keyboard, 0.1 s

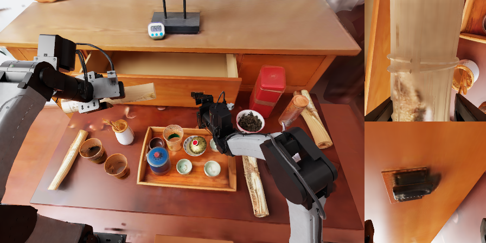R 49 610 496, -37 26 89, 10 97 -24, 93. L -244 437 390, 25 83 51, 16 48 -86, 52. Camera 698, -2 83 56, 100 3 0

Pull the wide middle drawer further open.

R> d4 r9 s1 k4 e1 l1 L> x10
